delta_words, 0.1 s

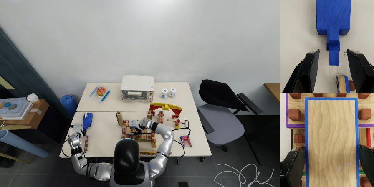R -40 962 411, -51 86 0, 0 1 100, 63. L -442 971 415, -3 71 70, 100 0 4, 37. Camera 1030, 0 78 63, 100 -1 0

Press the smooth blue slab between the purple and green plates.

R right 14 down 23 near 11 tipnear 4 cw 1 tipright 3 close 14 L right 0 tipaway 0
